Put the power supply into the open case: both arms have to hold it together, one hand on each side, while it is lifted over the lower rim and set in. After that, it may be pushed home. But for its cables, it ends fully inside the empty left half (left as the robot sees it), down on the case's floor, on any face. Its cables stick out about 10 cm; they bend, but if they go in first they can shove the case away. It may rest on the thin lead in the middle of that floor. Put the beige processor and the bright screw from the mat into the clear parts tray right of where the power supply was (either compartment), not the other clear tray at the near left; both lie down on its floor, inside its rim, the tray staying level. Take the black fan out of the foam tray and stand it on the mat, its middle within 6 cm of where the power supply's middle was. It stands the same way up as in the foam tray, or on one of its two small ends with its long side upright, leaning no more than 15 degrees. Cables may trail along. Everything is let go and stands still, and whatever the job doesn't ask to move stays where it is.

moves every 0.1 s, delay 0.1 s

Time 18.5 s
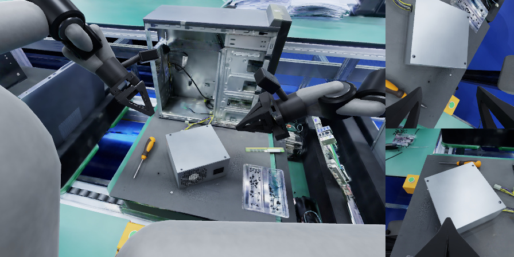C545 R528581331416554504507504600000e617520261 L476577340562576480535450421060e418520272

R498511513499502500500 L503509499498494498500
R498507508 L501505499499496499500
R499507510 L502505499498496499500
R499509512500502500500 L502506499498495499500
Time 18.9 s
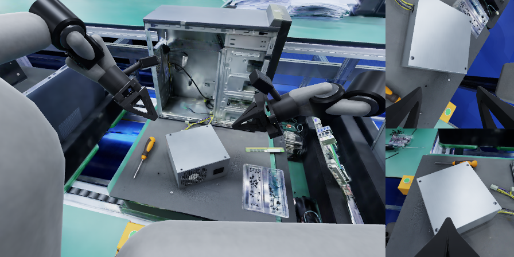C545 R527583334415553504507505600000e616523265 L478580340565574482539447425060e417522272

R499511513 L503508499498494499500
R498511513499502500500 L502509499498493499500
R498510514499503500500 L502509498497493499500
R498511513 L502509497497494499500
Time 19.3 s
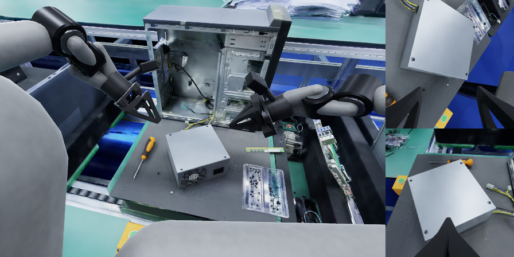C545 R526587339415553504509506599000e615527268 L479583340567572486544445430060e417523272

R499508509 L502506498498496499500
R499508510499502499500 L501507498498496499500
R499509512 L502508498497495499500
R498511513499502500500 L502511497497494499500
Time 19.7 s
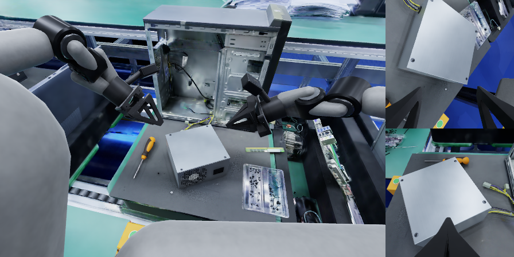C545 R525590342415553505510507599000e614530272 L480586339569571488548442434060e416524272

R498511512 L503511497497494498500
R498510511 L502511497497494498500
R498509510499501500500 L502509498497495499500
R499508509 L501508498498495499500
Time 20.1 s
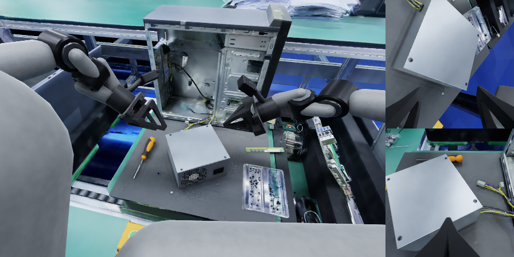C545 R524594347415552506511507599000e613534275 L481589338572569491551439440060e416526272

R500508508499502500500 L501507498498496499500
R499507507 L501508498498496499500
R499507507 L501507498498496499500
R500506507 L501506498498496500500
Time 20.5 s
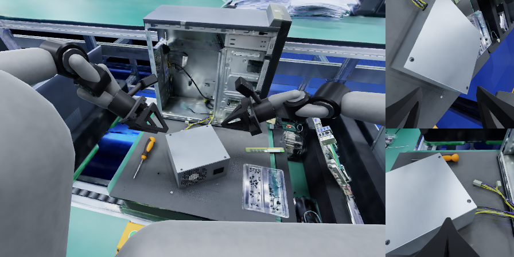C545 R523596350415552507513508599000e612537277 L482591338573568493553437444060e416527271

R500505506499501499500 L500506498498497500500
R500505504 L500505499499498499500
R500504504 L500505499499497499500
R501504504499501500500 L500505498498497500500
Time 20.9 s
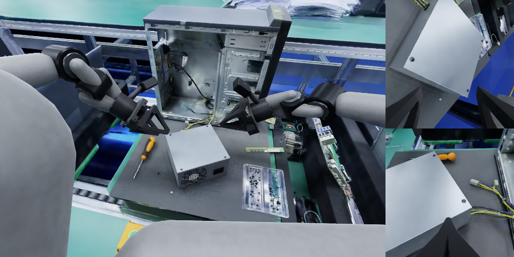C545 R522598352415552507513508599000e611539279 L483593338574567494554435447060e416527271

R500504504 L500504499499497500500
R500504504 L500504499
R500505504 L501505498499498500500
R500504504 L500505498498497500500
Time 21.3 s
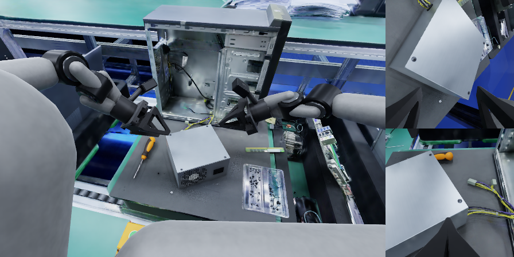C545 R522599353415552508514509599000e610540280 L483594338574567496556435449060e415527271

R500504504498500500500 L501505499498497499500
R500504504 L501505498
R500505504 L500505498499498500500
R500505503 L501504499499497500500
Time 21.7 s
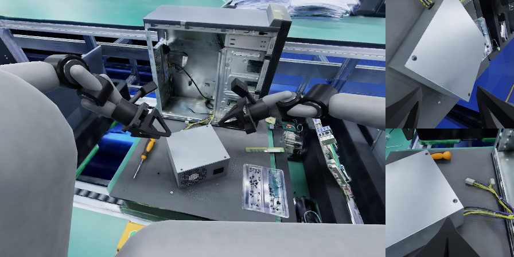C545 R522601355415552507514510599000e609541281 L483595338575566497557434451060e415528271

R501503502 L500503499
R501501501 L500502499
L499501499
hold
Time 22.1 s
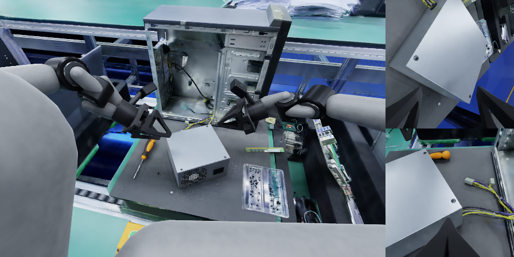C545 R521601355415552507514510599000e608542282 L483596338575566498558433453060e415528271

hold
hold
hold
hold
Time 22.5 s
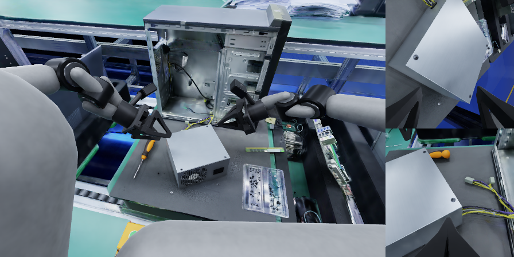C545 R522602355415552507514510598000e608542282 L483596338575566498558433453060e415528271

hold
R501505500 L500505500
R500511500 L501511500
R499514500 L502515499
R498510499 L501514499
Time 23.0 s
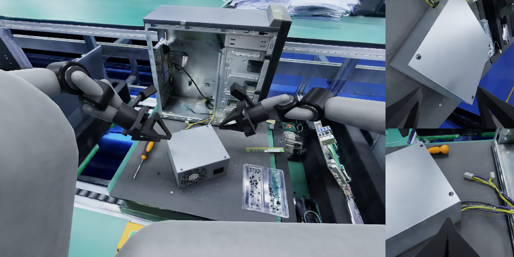C545 R522605356415553507515511598000e608544282 L483599337575566499558433454060e415529271

R498508499 L502511500
R498508500 L501510501
R498509500 L501511501
R498508499 L502510500500501499500
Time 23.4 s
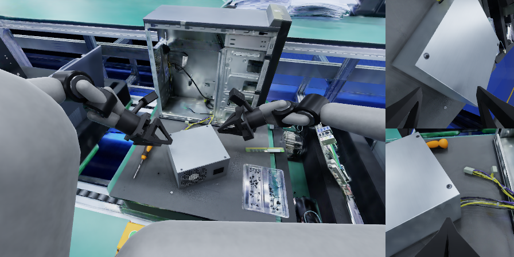C545 R522610356415553507514511598000e607546283 L484603337575566499558433454060e415531272

R498507499 L502509500
R498503500 L502504500
R497502500 L504503500
R496502499 L504503500
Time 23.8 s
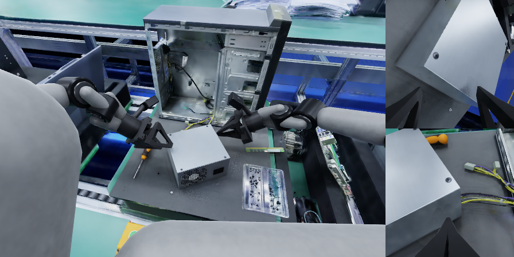C545 R522612356415553506514511598000e607548283 L484607338575566499558433454060e416533272

R496504499 L504505500
R497503500 L504505500
R497503500 L503505501
R498501500 L503503500
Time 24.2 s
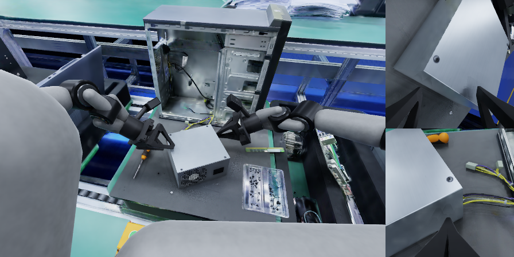C545 R521614355415553506514511598000e606550284 L485608338576565499557433453060e416535273

R496501500 L503502501
R496500500 L504502501
R494501499 L505502502
R496501499 L504502502
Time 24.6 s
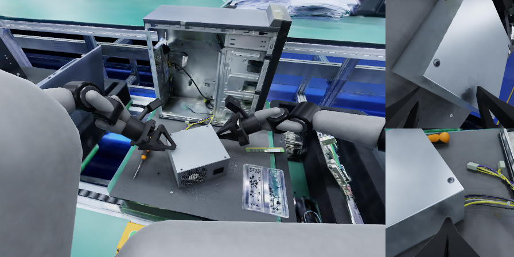C545 R520615355415552506513511598000e606550284 L486609338576565498557432453060e416536274

R495500498 L505501501
R495499498 L505500501
R495499499 L505499501
R494499499 L506499502
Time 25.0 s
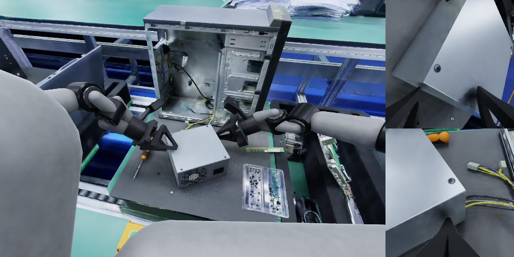C545 R519615355415552506514511598000e605551284 L487610339575566499558433453060e417537274

R493498498 L508498502
R493498498 L507498502
R493498497 L507498502
R493498497 L507498501
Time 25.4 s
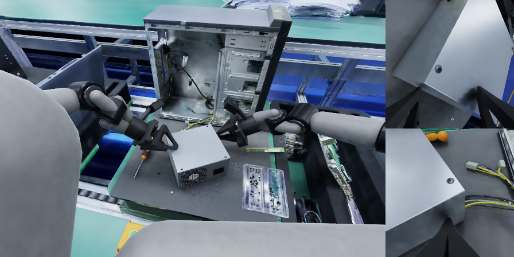C545 R519616355415553507515511598000e605551284 L487610339575566498558433454060e417537275

R493497497 L507498501
R493497497 L507498501
R493497497 L506498502
R493497497 L506498502
R493497497 L506498501
R493497497 L507498501
R493497497 L506498502
R493497497 L506498502
R494497497 L506498501
R494497497 L507498501
R493497497 L506498501
R491497496 L508498502
R489496495 L510497503
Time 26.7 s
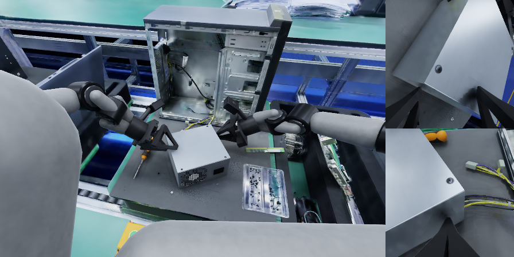C545 R519616356416553508516510598000e605551284 L487610339575566498558433454060e417537275

R488494495501499501500 L511495503502501500500
R488491494503499501500 L512493503504501500500
R487489493505498499500 L513491503507501500500
R487486492507497499500 L514489502509501500500
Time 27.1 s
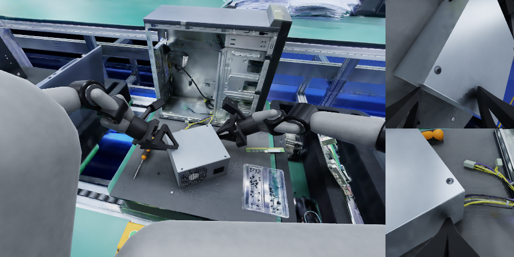C545 R519616356418555511518507598000e606550284 L487610339573568500561436454061e417536275

R485483491508497498500 L516486502511502501500
R483478491510497498500 L518483501512503501500
R481473492513496497500 L518483499515504502500
R479470493515495497500 L518481500517504502500
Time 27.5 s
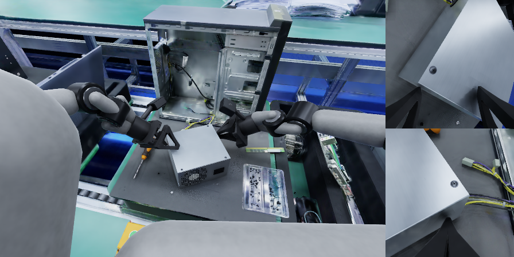C545 R520615355424562519520494598000e607546283 L487609339568572510565446446062e415533272

R477472493512494499500 L518482500514504500500
R476470494512494500500 L517482501514505500500
R475468493514494499500 L518481501516505501500
R474469491512493500500 L518482499513505500500
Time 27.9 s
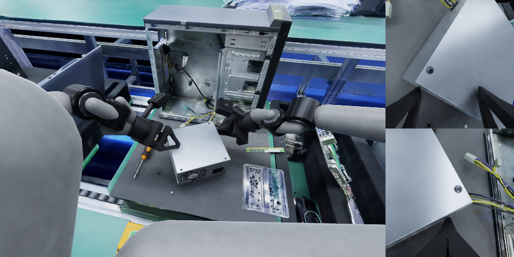C545 R520611356431566529517477596000e608542282 L488605340564574522567461437062e414529267

R474468490513492500500 L517482498514506500500
R473467490515492499500 L516482498516508501500
R473469490512492501500 L516484498513507500500
R472470490512492501500 L515485498513507500500
